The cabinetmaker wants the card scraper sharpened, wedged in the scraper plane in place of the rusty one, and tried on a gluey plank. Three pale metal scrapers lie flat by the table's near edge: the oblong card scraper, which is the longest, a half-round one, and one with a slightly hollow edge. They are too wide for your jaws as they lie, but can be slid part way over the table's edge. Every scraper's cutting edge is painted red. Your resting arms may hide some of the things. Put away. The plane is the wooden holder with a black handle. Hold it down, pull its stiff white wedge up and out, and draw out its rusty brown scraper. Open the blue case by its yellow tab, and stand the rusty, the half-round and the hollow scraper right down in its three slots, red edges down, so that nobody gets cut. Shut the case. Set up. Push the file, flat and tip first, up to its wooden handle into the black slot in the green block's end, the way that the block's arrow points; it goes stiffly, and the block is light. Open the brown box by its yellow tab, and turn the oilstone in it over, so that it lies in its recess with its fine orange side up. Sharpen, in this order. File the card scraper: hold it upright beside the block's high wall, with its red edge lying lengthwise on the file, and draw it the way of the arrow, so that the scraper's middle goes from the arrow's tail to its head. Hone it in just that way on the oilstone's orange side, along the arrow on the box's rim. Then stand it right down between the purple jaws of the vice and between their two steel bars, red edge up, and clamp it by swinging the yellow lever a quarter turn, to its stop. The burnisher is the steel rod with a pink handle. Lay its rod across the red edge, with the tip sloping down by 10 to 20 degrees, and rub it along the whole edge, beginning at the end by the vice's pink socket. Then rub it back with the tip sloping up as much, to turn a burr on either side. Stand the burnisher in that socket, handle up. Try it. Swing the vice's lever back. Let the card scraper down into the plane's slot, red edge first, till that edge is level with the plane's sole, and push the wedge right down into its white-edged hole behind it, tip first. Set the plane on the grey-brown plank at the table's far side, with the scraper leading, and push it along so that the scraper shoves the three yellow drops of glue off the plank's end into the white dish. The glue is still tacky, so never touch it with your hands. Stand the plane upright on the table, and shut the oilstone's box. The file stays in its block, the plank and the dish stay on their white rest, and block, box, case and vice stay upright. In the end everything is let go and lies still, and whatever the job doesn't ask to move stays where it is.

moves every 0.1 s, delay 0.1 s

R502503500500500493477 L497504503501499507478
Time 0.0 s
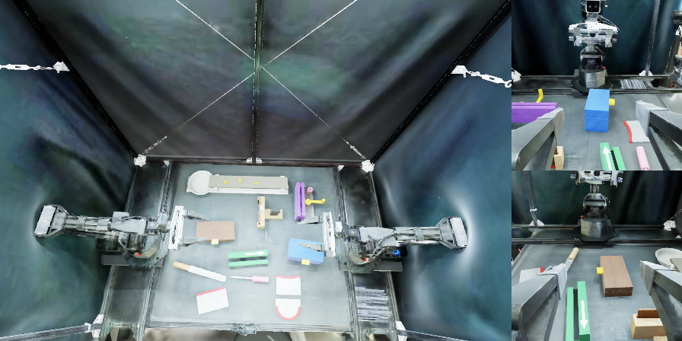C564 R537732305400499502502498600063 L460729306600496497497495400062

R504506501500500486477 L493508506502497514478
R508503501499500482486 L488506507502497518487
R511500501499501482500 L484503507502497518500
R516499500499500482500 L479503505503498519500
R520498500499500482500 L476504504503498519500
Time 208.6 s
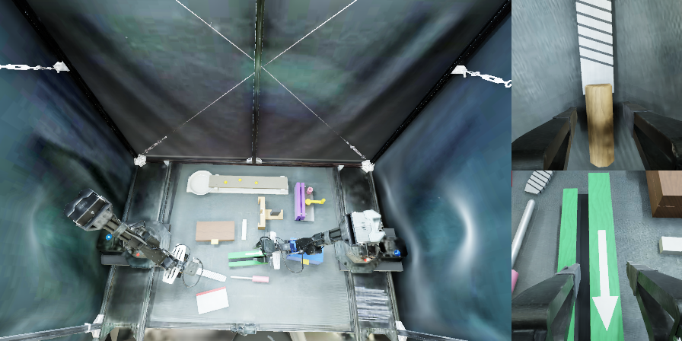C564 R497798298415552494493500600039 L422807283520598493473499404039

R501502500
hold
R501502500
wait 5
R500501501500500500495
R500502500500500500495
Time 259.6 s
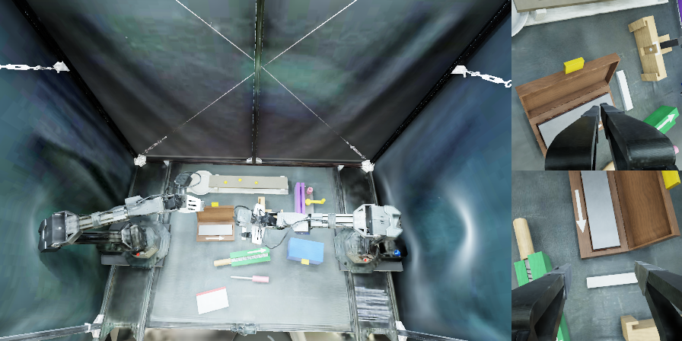C564 R483768320432573508511499599053 L448758337551580533586456473000

R464519507500497493500 L491492492507514500500
R467519507500497494500 L492492492507513500500
R468522507500497494500 L492493492507512500500
R468524506499496494500 L491492492508513501500
R470524507499496494500 L491493492508513501500
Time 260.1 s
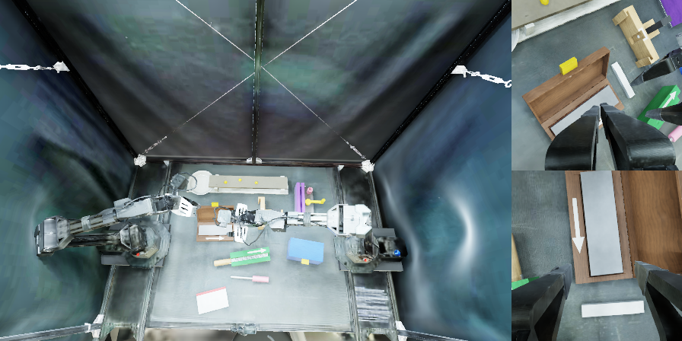C564 R469778322440580504505498600053 L445752334558575532578460451000

R472526506499496494500 L492493492508513500500
R473527506499496494500 L492495491508513500500
R475527504499496494500 L492495492508512500500
R484514504499498497500 L491493491510514500500
R492502503 L489492490512516500500
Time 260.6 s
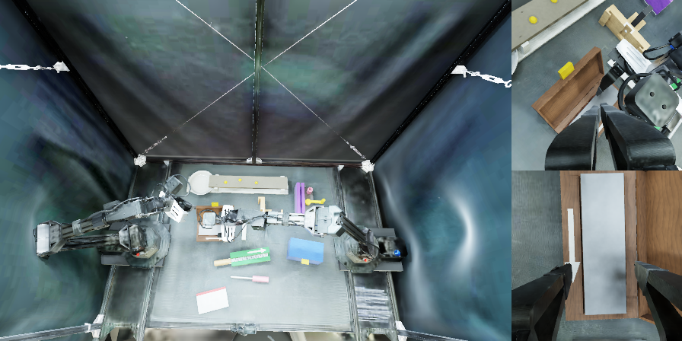C564 R459792324450586500498500600053 L441747332565570531566468432000

R495495503 L489492489514517500500
R497494503 L489492489514517500500
R497494503 L493497491509512501500
R497494502 L494498493508510501500
R497494503 L494499493508510500500
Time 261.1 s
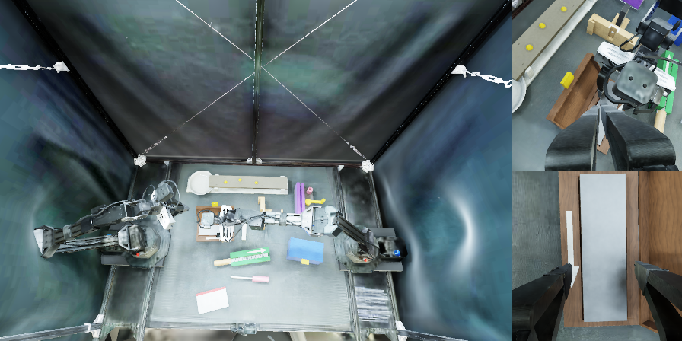C564 R458793324450587499498500600053 L436742329573562529549483414000

R497494503 L494498492508510500500
R497494502 L496502494505506501500
R497495503 L497502495504506501500
R498495502 L497502495505507501500
R498495501 L496501496506506501500
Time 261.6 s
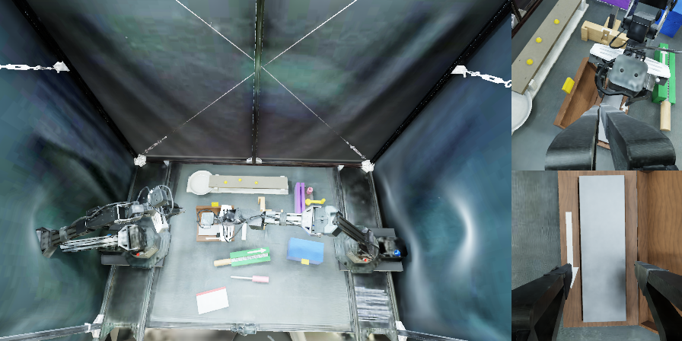C564 R458792324450587499498500600053 L434739326577558527538493408000

R498496501 L496501496506506501500
R498496501 L497502495506507501500
R498496501 L499504497503504501500
R498496501 L500506499
R498496501 L501506499
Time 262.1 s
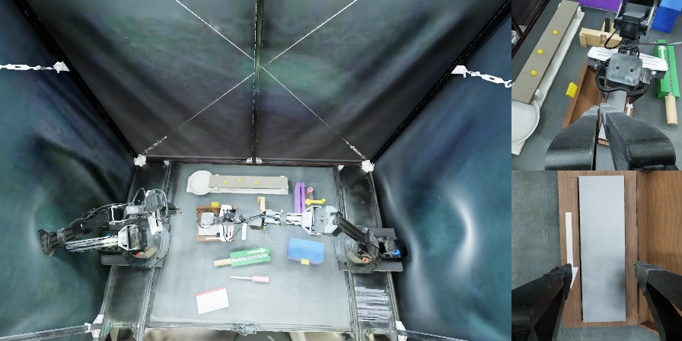C564 R457792324450587499498500600053 L432737325579555527531501405000

R498497501 L501507499
R499497501 L501507499
L502506499
L502506499
L502506499
L501506499
L501506499
L502506499
L502506499
